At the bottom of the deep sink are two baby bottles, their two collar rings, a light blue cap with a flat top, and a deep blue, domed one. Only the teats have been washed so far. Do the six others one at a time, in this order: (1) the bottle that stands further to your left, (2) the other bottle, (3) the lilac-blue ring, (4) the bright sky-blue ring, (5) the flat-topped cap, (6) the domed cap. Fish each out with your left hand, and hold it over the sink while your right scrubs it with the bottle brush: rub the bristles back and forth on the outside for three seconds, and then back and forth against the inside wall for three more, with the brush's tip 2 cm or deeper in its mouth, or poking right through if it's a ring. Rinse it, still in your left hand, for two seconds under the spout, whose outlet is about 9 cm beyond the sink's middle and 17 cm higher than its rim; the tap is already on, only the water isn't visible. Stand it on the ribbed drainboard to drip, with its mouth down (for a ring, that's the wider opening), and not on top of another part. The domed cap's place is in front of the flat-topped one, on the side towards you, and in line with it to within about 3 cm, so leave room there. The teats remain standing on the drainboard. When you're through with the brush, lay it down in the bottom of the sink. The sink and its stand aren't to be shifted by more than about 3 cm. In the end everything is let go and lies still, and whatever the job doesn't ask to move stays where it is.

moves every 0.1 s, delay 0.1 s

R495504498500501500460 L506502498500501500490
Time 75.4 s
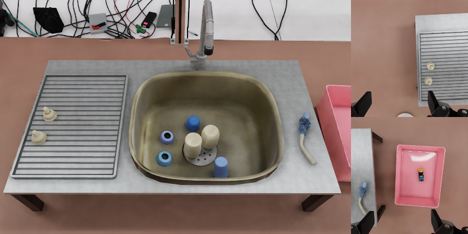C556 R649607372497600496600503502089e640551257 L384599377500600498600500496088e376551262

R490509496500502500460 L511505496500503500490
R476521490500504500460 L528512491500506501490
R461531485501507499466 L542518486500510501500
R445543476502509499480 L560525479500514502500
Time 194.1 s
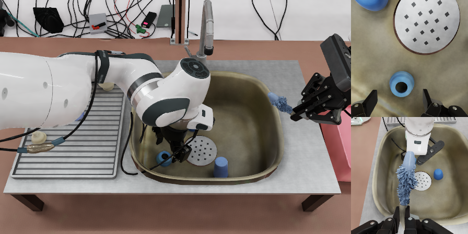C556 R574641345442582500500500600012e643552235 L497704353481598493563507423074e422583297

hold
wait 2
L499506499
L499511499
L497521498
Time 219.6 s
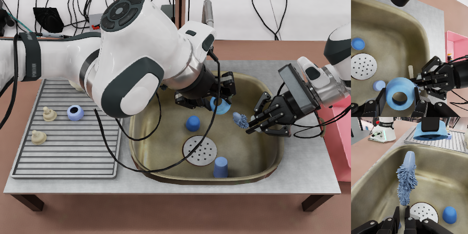C556 R552662348421558482471490595012e632553266 L531640355549584522587450495047e403560276

R537434451495513499490 L493507535537519515490
R543446474496518486490 L492515544537521514490
R548461494497519474490 L491521551537523513490
R544479512499518470490 L491525553532522510490
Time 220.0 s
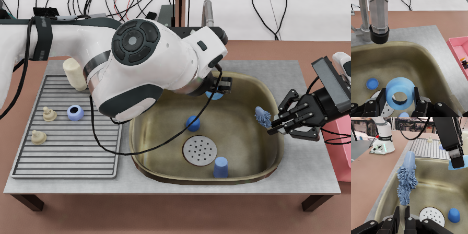C556 R563643338422561489484497599012e640551243 L528642370543576549588478457047e407562278

R536492523500517470490 L492527551528521508490
R525502523500513477490 L496521538520517506490
R517505522500509483490 L501514526515513504490
R512505517500506489490 L507504512509509502490
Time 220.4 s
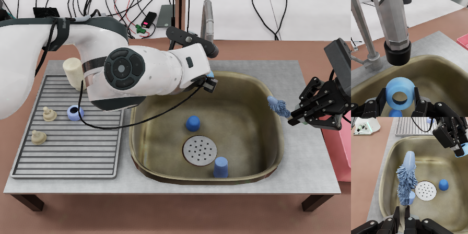C556 R571640342436577498496500600012e641552233 L524650384546568557580495441047e410566283

R509505513500504492490 L510497502506506501490
R506505511500503494490 L509494497504504500490
R505505510500503495490 L507493496503504500490
R504504510500502495490 L505495497503503500490
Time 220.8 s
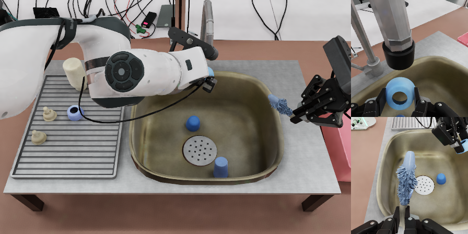C556 R572640343439579499498500600012e641552233 L525652387547566558578499438047e412568285

R504504510500502495490 L504496497502503500490
R503503509500502496490 L503497497502502500490
R501503507 L502499497
R500502504
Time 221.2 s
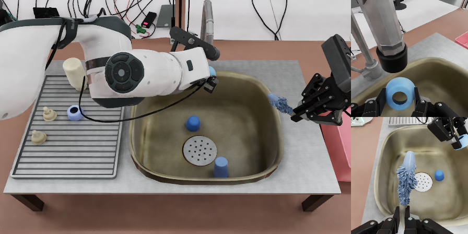C556 R573641345442581500500500600012e640552234 L526650386549565559577500436047e413568285

hold
hold
hold
hold
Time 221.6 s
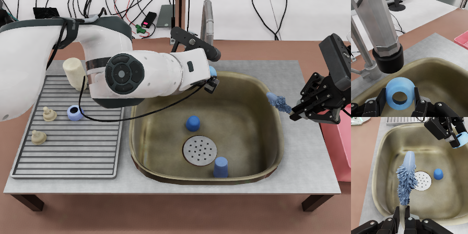C556 R573642346443582500500500600012e640552235 L526650386549564559576501436047e413568284

hold
hold
hold
hold
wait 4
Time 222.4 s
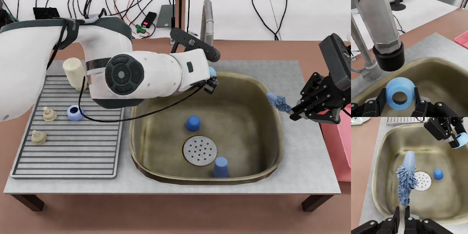C556 R573641346443582500500500600012e640552235 L526651386549564559577500436047e413568284

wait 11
R501501499
hold
hold
hold
hold
L493500498498500501490
L487500495496500503490
L469503487491500507490
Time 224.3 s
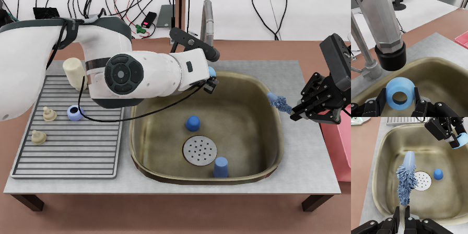C556 R573641346443582500500500600012e640552234 L525651386549565558577499436047e411567285

L452504480487501512490
L432506469482501517490
L418507461478502520490
L411508455477502520490
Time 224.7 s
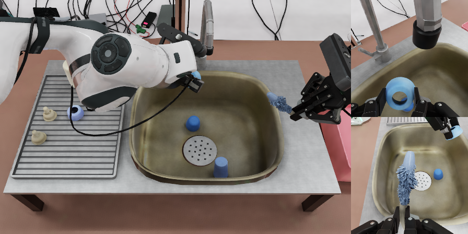C556 R573641346443582500500500600012e640552234 L512653383541577550578499438047e403563283

L410508452477503520490
L411508451478503518490
L414508451478503516490
L417508452480503514490
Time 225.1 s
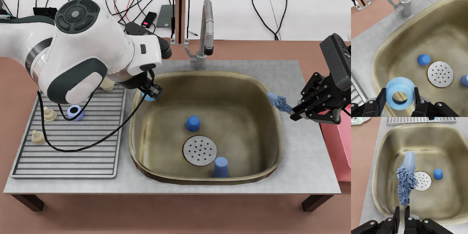C556 R573641346443582500500500600012e640552234 L480655371519594528578502438047e391555272

L418507453481503512490
L420507453482503511490
L420506453483503509490
L424505455484503508490
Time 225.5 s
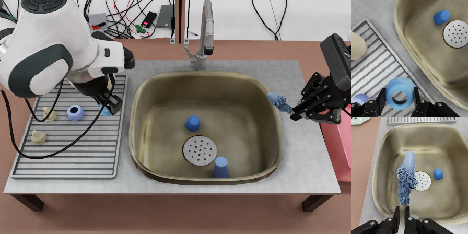C556 R574641346443582500500500600012e640552234 L456658362506599513578504438047e385552263

L429505457486503507490
L452515466489503503490
L473524475492503500490
L492528483495503498490
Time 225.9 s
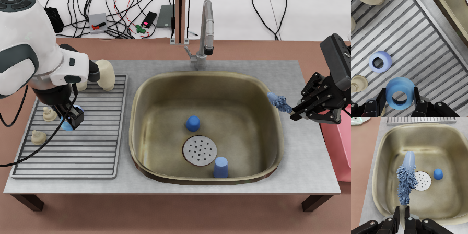C556 R574641346443582500500500600012e640552234 L434661353495600501578505438047e381551255

L504528489496503497490
L509523495497503496490
L511519498498503496490
L512516500498503496490
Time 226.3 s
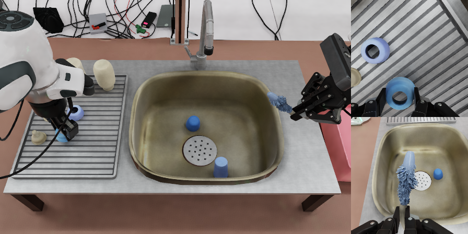C556 R574641346443582500500500600012e640552234 L430669349494600499578504438047e381551255

L512514500498503497490
L511509500498503497490
L511506500498503497490
L511504501498503497490
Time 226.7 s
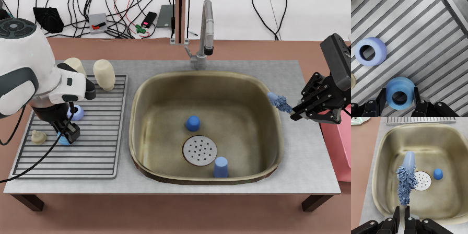C556 R574641346443582500500500600012e640552234 L430672349495600499578504438047e382551257

L511503501498503497490
L511503500498503497490
L511503501498503497490
L511502500498503497490
L509501500498502498490
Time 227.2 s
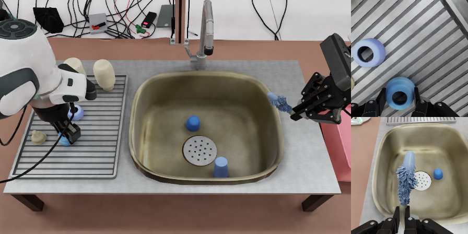C556 R574641346443582500500500600012e640552234 L431673349496600499577502436047e382551257

L507500501
L505498502
L502498501
hold
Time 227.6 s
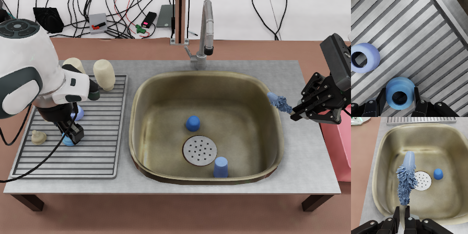C556 R574641346443582500500500600012e640552234 L433673350497600498576501436047e382551259

L499499498
L498499498
L498499498
L498499498
hold
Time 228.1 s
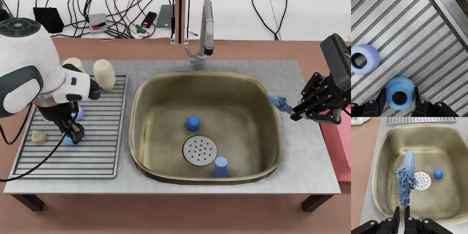C556 R574641346443582500500500600012e640552234 L433673349497600497577501436047e382551259

hold
hold
hold
L499499500500500500523
L499499500500500500523
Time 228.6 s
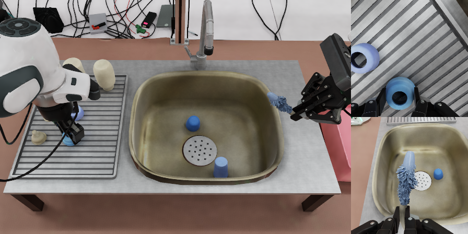C556 R574641346443582500500500600012e640552234 L433673349497600497577501436047e382551259

L499499500500500500523
L499499500500500500518
L499492500500500500505
L499486500
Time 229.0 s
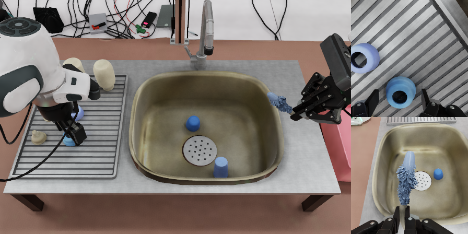C556 R574641346443582500500500600012e640552234 L433673349497600497577500436070e382551259

L510471498501497496500
L521459495501495493500
L546458489501490486500
L567462483500486481500
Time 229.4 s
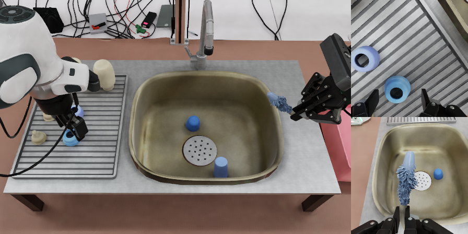C556 R574641346443582500500500600012e640552234 L438666349502600496579496439070e382551256

L582470479500483479500
L587477480499480478500
L590487485499479481500
L590495489498479484500
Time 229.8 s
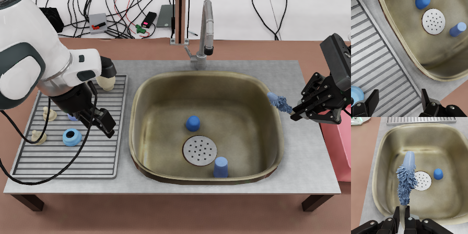C556 R574641346443582500500500600012e640552234 L462655342526596496584475451070e382551252

L590509495496481491500
L593522501493483496500
L593538509491486502500
L591550517490489508500
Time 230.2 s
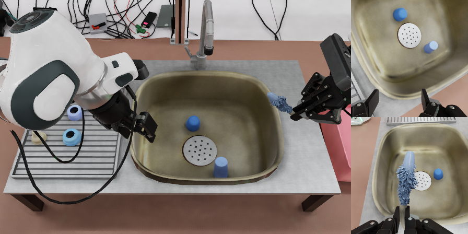C556 R574641346443582500500500600012e640552234 L490655337536593498588466468070e389553261

L590560523489492512500
L590565526488493514500
L588567525487494516500
L584566526488494517500
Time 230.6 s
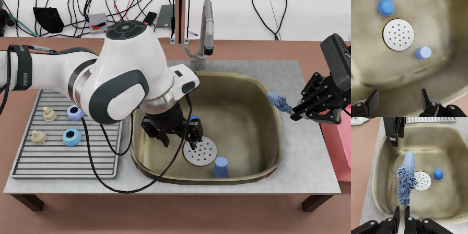C556 R574641346443582500500500600012e640552234 L511668339525596490593473476070e402562281

L562551523493495513500
L555549521495495512500
L549547518497495512500
L536541514499496510500
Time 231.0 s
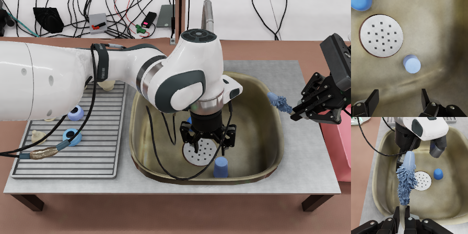C556 R574641346443582500500500600012e640552234 L530683342514597479596482480070e421583297

L527538510501496507500
L516529508502497505500
L506519507503497504500
L501511507504497504500
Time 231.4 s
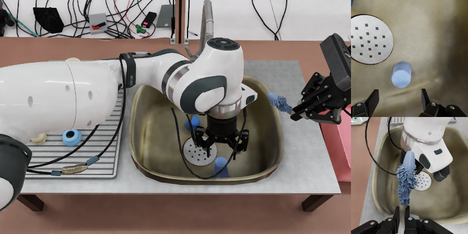C556 R574641346443582500500500600012e640552234 L538691343510597476597486482070e430597300

L500507505504497504500
L499507504504498504500
L499509503504498505500
L500509501503498504500
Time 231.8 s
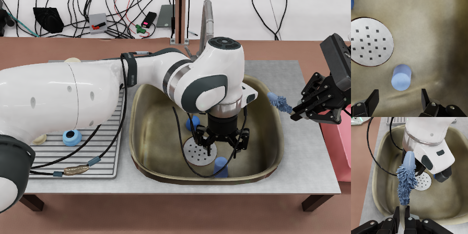C556 R574641346443582500500500600012e640552234 L538692345508597478598488483070e431599300

L501508500502499502500
L502506501
L501503502
L500500503
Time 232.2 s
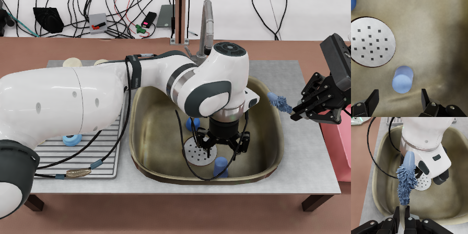C556 R574641346443582500500500600012e640552234 L538694344506598479598490483070e432600300

L500499502
hold
hold
hold
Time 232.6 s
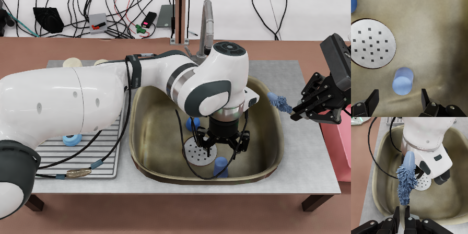C556 R574641346443582500500500600012e640552234 L538694345507598480598490484070e433600300

hold
L501505499
L501511497500500498500
L502524494
L502537491
L501543489
L502544488
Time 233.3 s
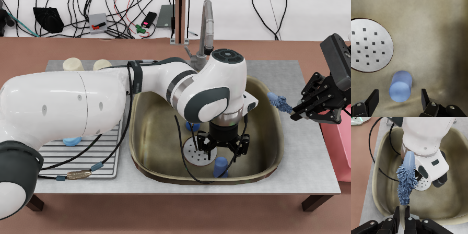C556 R574641346443582500500500600012e640552234 L539700344508598480598489484070e433602300

L502535490
L501525492
L500512495
L499504497
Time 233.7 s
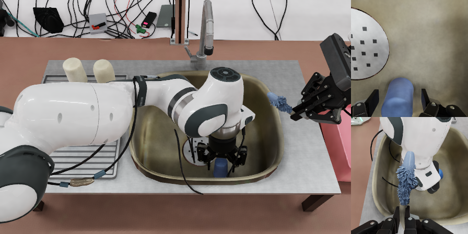C556 R574641346443582500500500600012e640552234 L540711342509597479598488485070e435606301

L499500498
L498500498
L498500498
L498500498
L498500498
L497499498
L497499499
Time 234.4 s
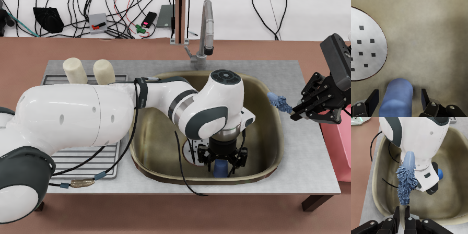C556 R574641346443582500500500600012e640552234 L540712341509598480598488484070e435606301

L497498500
L498498500
L498499501
hold
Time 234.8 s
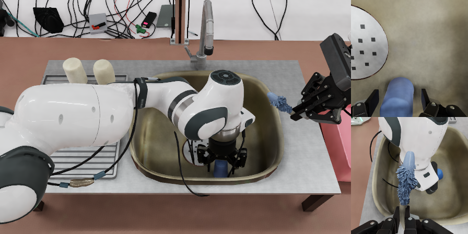C556 R574641346443582500500500600012e640552234 L539711341508598480598488484070e435606300

hold
hold
hold
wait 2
L501500500499500499460
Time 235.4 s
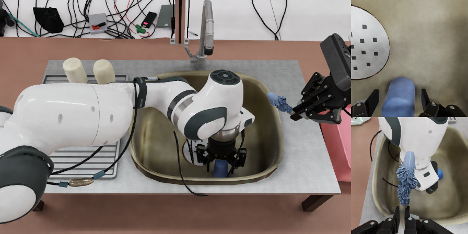C556 R574641346443582500500500600012e640552234 L539711341508598480598489484070e435605300

L501500500499500499460
L501500500499500499460
L501500500499500500460
L501500499499500500460
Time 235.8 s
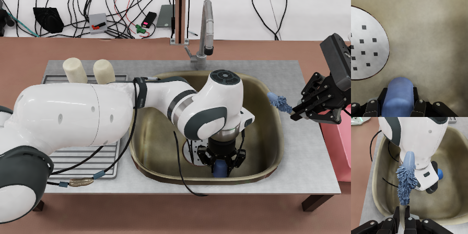C556 R574641346443582500500500600012e640552234 L539711341508598480598488484044e435605300

L501500499499500500460
L500494501499499500460
L500489502
L497472502500498498490
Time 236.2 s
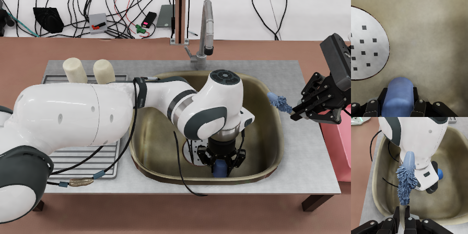C556 R574641346443582500500500600012e640552234 L539711342508598480598488484044e434604300

L494456502501496496490
L487436496503491490490
L480423490505486485490
R495502504500498502490 L471415485506482482490
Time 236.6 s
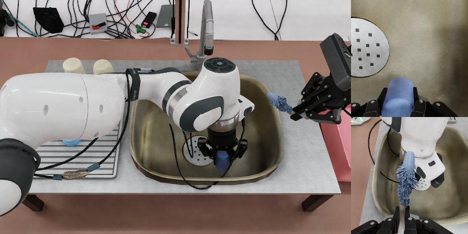C556 R574641346443582500500500600012e640552235 L541697345520597485597478489044e428593298

R490504508501497504490 L463412481507480483490
R475511519502492509490 L463413485506480484490
R461519530502489514490 L467415490506480485490
R448534542502485517490 L477418499506482485490
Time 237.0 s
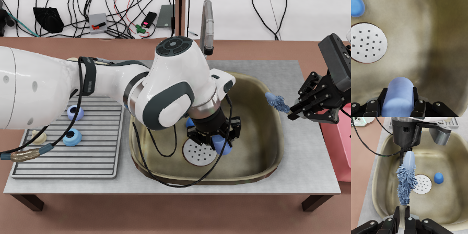C556 R571641346439579499495498600012e639551238 L536673344539592495592461501044e414573291

R441549552503483518490 L487420507505484485490
R437558554502484517490 L494429511504486487490
R436562552502485516490 L500437513502488489490
R443536536501489512490 L503454509501491491490
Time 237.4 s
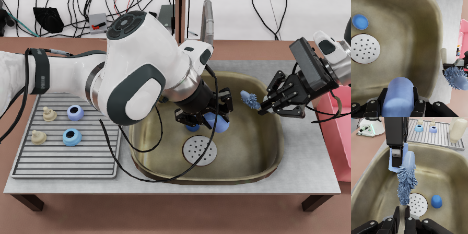C556 R555653357427568490479492597012e633552260 L531648348552585508584447510044e403561280

R449506520501493509490 L505468505500493493490
R461483508501497506490 L505482501498495495490
R471469499501500504490 L505491498498496497490
R483474497500501503490 L504494497497496498490
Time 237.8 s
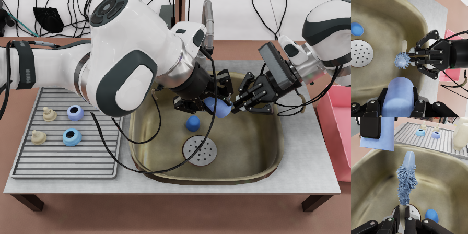C556 R542660364424563483470489595012e626558278 L531639351556582513581443512044e401559277

R492483496499503502490 L504494497498497498490
R498491496499503502490 L504494496498497498490
R499495497498503501490 L504494496498497498490
R499496496498503501490 L504495497498497498490
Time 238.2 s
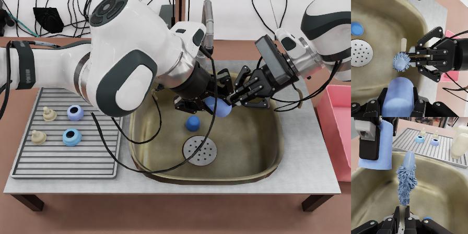C556 R539655364423562483469487594012e626557276 L532639350557581513580442514044e401559277

R499496496498503501490 L502496498
R499496496498503501490 L500497499
R500497497
R502498498
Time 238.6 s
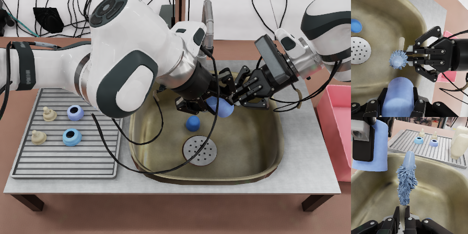C556 R538654364423561483471489595012e626557276 L532638350557581513579441516044e401559276

R503499500
R502500501
R501501501
R499502502
